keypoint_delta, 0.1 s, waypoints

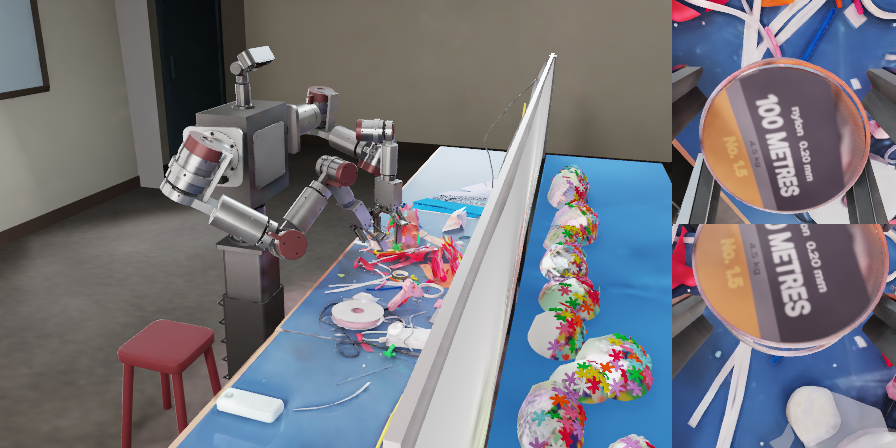R 124 733 1813, 43 82 37, 64 1 -77, 80. L 162 726 1845, 1 100 2, 64 1 -77, 81. Camera 888, 0 34 94, 100 0 0

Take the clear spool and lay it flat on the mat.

R499500501511501487491500510 L514463514502499493498501501
